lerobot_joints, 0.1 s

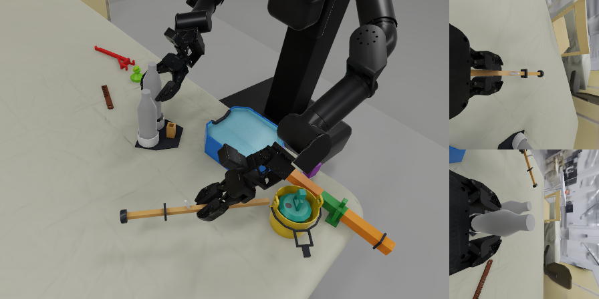R joints -9 -29 36 -110 -44 28 -39, 516 -103 151, 86 12 -49, 14 -99 0, 61. L joints -68 45 -96 -50 72 11 -22, 639 338 107, 60 -35 -72, -52 -86 -1, 14. Camera 989 687 865, -52 -46 -72, -75 65 13
{"right_j1.pos": -8.7, "right_j2.pos": -28.8, "right_j3.pos": 36.4, "right_j4.pos": -110.4, "right_j5.pos": -43.7, "right_j6.pos": 27.9, "right_j7.pos": -38.7, "right_grip.pos": 74, "left_j1.pos": -67.8, "left_j2.pos": 45.0, "left_j3.pos": -95.6, "left_j4.pos": -50.1, "left_j5.pos": 72.3, "left_j6.pos": 10.7, "left_j7.pos": -21.8, "left_grip.pos": 17}

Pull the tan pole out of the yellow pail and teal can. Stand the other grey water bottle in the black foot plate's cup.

{"right_j1.pos": -8.4, "right_j2.pos": -28.5, "right_j3.pos": 36.9, "right_j4.pos": -109.1, "right_j5.pos": -43.2, "right_j6.pos": 27.1, "right_j7.pos": -38.1, "right_grip.pos": 25, "left_j1.pos": -67.8, "left_j2.pos": 45.0, "left_j3.pos": -95.6, "left_j4.pos": -50.1, "left_j5.pos": 72.3, "left_j6.pos": 10.7, "left_j7.pos": -21.8, "left_grip.pos": 0}
